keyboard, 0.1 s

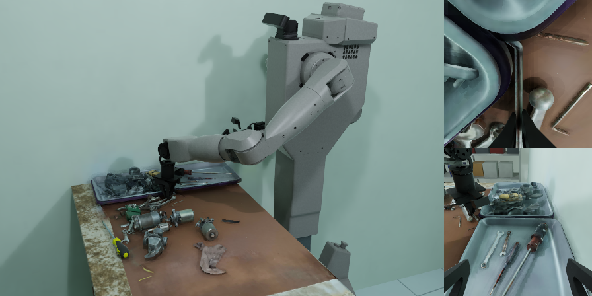R 1 706 1998, -91 21 -36, -36 0 93, 89. L -232 848 1722, -4 100 -8, 90 0 -43, 5. Camera 868, 0 34 94, 100 0 0

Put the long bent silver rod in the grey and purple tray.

L> d2 r4 s2 k1 j1 x5
